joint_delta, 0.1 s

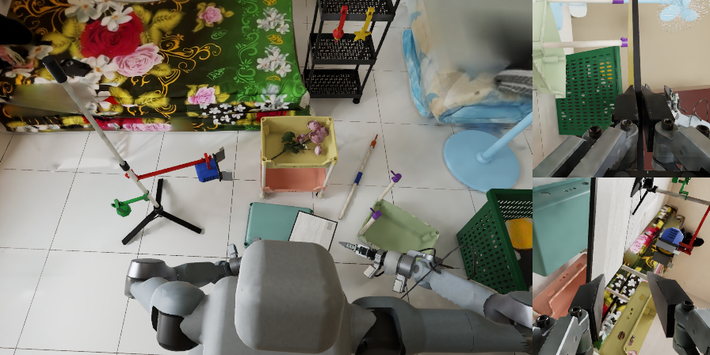R joints -86 -7 -5 105 -67 6 44, 307 -252 341, 41 81 -42, -15 51 85, 37. L joints 40 -55 63 -70 -123 1 63, 314 -62 251, 37 -91 20, -7 19 98, 5. Camera -48 40 1535, 45 1 -89, 6 -100 2

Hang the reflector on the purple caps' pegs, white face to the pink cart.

R490535491500524493502499 L522477489529470516540495
